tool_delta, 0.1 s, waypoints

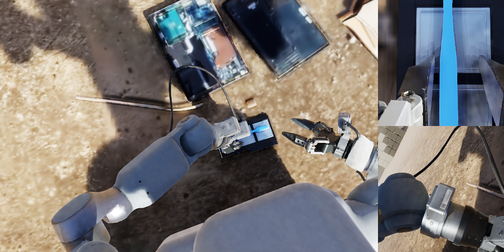R 241 1154 188, -90 19 40, 38 80 47, 101. L 153 1424 195, 47 88 11, 31 -5 -95, 32. Camera 1452, 0 99 16, 100 0 0

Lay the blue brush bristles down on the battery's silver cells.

R500500500501500501501 L508499472500500501508
